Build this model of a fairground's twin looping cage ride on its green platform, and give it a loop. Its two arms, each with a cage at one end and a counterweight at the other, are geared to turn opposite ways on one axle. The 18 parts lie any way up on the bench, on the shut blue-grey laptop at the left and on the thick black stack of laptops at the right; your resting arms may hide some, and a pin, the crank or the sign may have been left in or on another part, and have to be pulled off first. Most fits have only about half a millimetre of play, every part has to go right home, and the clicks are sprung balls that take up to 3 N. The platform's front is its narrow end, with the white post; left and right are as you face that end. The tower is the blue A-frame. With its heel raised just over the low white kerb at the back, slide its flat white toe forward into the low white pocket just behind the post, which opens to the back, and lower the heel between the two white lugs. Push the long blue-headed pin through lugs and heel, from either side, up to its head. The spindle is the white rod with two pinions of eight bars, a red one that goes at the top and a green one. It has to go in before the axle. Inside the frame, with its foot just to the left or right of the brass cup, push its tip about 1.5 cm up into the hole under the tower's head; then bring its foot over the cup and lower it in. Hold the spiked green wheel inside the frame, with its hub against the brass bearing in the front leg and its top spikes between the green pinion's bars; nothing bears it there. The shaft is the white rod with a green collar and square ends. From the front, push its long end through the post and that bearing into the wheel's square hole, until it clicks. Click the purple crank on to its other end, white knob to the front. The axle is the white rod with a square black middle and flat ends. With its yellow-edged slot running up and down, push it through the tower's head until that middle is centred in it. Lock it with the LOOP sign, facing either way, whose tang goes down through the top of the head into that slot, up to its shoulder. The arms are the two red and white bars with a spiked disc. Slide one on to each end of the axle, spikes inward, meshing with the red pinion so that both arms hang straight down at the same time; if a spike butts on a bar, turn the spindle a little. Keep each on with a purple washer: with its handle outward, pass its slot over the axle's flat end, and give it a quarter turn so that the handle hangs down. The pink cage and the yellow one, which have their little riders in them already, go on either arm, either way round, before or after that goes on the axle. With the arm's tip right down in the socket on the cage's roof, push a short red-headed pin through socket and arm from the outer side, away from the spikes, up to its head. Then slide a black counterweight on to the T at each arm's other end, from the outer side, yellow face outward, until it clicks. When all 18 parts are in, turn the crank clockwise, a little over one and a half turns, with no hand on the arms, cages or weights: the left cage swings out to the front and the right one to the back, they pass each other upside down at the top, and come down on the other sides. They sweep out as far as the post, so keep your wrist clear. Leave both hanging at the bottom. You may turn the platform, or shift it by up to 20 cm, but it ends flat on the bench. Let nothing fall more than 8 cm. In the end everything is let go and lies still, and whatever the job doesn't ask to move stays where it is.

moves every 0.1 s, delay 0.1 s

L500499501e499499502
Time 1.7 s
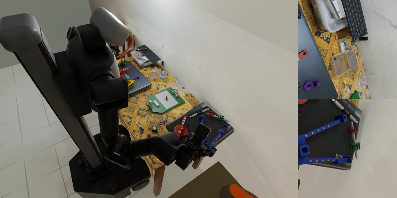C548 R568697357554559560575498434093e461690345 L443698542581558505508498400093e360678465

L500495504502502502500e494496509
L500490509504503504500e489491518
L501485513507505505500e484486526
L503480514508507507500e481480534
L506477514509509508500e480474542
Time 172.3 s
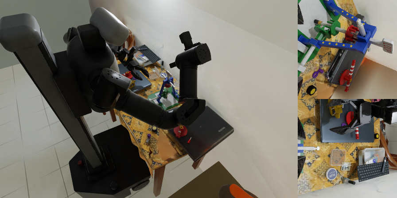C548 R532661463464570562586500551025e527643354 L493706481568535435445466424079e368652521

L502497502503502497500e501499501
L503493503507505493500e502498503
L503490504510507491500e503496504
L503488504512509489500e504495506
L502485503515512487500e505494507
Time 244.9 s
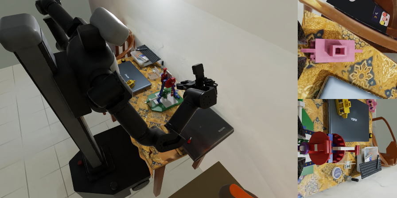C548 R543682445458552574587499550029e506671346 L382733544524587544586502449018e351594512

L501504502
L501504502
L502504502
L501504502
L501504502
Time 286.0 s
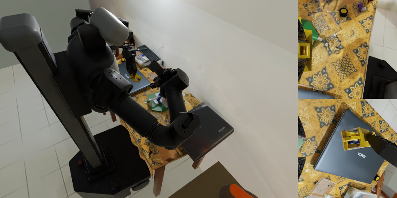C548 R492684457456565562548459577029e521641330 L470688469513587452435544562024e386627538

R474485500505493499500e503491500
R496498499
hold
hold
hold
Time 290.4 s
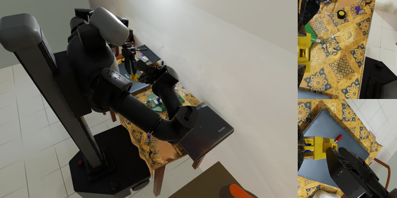C548 R481686463453562562543454578006e523641337 L469679470512586451434544561043e385625538

L500444515
L502467511
L503490506
hold
hold
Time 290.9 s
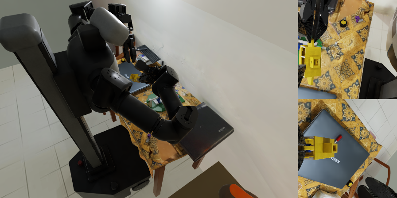C548 R481686463453562562543454578006e522640334 L469665474513587452435544562043e383619538

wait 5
R510500485499500500495e495495486
R528500456496499501495e486485460
R534500448494500500495e482481455
R523501472497502499495e489489475
R505499494
hold
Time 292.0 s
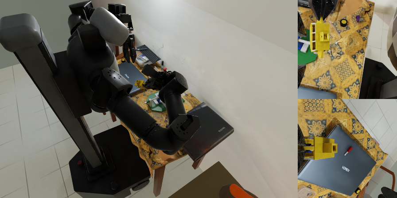C548 R491686448452565559542459581006e518636323 L469665474513587452435544562043e383619538

hold
hold
R531505494500505496495e495498491
R597515472498516487495e483490472
R647522441494524479495e473482460
R597514454495517486495e481487474
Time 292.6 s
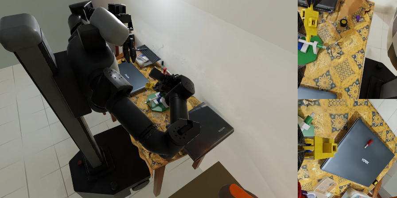C548 R524691437475573563548453574006e514634317 L469665474513587452435544562043e383619538

R556507464496510492495e488490484
R523502482498503496495e494495493
R517502489498503498495
hold
hold
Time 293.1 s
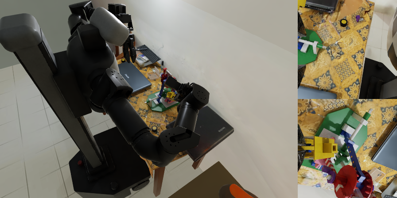C548 R538693428486577562551452571006e509630311 L469665474513587452435544562043e383619538

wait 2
L500500498e500500500
L500501494497500500500e500500500
L501501488494499500500e499501500
L501502484491498501500e499502500
L500503479488498502500e499503500
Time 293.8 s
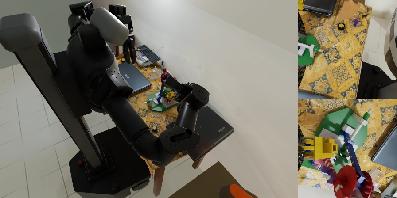C548 R538693428486577562551452571006e510630311 L469665470514584447434548558043e383619538

L500502475485498502500e499504500
L501501472483496502500e499504500
L502500471481494503500e499504499
L503499470480493504500e499506499
L505497470478492505500e499507499
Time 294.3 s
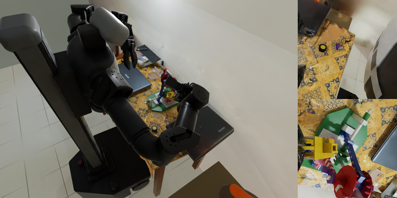C548 R538693428486577562551452571006e510630311 L471665456518562424428561533043e382621537

L507494472476490505500e499507499
L509494476475488506500e497505499
L511495482476486507500e497505499
L514496487476483508500e496504498
L516498493476481509500e495504498
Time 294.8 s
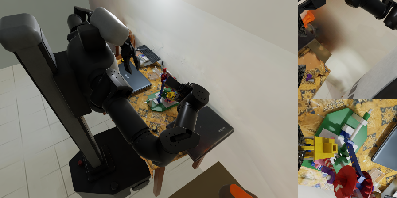C548 R538693428486577562551452571006e510630311 L478660445535527410421559487043e381623537

L516503499476480510500e495505498
L517508507477478511500e495505498
L517514515479476513500e495504498
L514521521480475514500e495503498
L510529526482474515500e495503498
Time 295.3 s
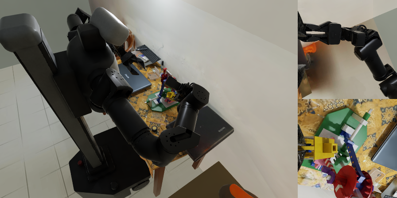C548 R538693428486577562551452571006e510630311 L488664451568503427430530435043e379625536

L505538530484473517500e495503498
L499544534487472518500e495502498
L491549535489473518500e495502498
L483552535490474518500e496502498
L474555535492475519500e496502498
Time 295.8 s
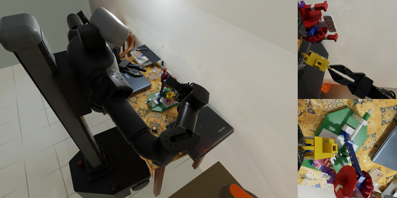C548 R538693428486577562551452571006e510630311 L489683468592513464464498407043e376627535

L466556534494476520500e497501498
L460555532496477520500e497500499
L454552529498478520500e498501499
L450548525499480519500e498501499
L448542521499482518500e499500499
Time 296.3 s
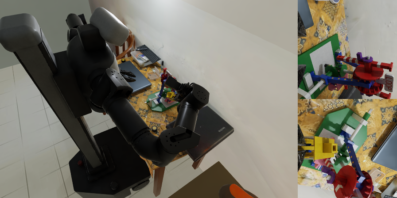C548 R538693428486577562551452571006e510630311 L468712487589546506513487402043e374627533

L448536518500484517500e500500500
L450530514501487516500e500500500
L454524512501489514500e501500501
L461518510502491512500e502500501
L468514507502492509500e502501501
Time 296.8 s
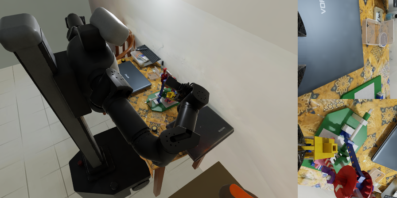C548 R538693428486577562551452571006e510630311 L444726496570567527538497408043e372627533

L477509504501495506500e502502501
L486505502500497504500e503501501
L495502501e504500502
hold
hold
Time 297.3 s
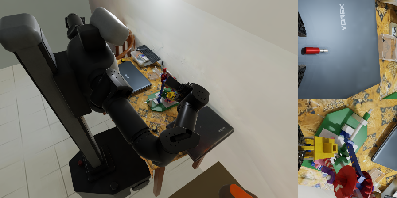C548 R538693428486577562551452571006e510630311 L438729497564571531543500410043e372627532

hold
hold
L501502501500500500485
L502504501500500500485
L503504502500500500488
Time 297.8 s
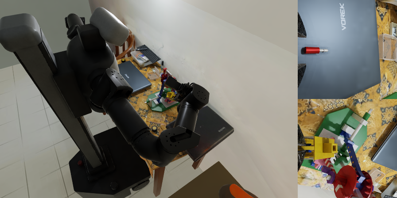C548 R538693428486577562551452571006e510630311 L438730497564571530543500410033e372627532

L504503502500500500495
L504502502
L504502502500500499495
L504503502500500499495
L504503503
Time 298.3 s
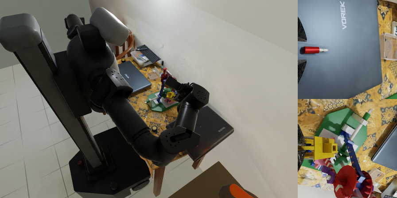C548 R538693428486577562551452571006e510630311 L439731497564571530543500410027e371628532

L504502503
L504502502
L504503502
L504503502
L504502502
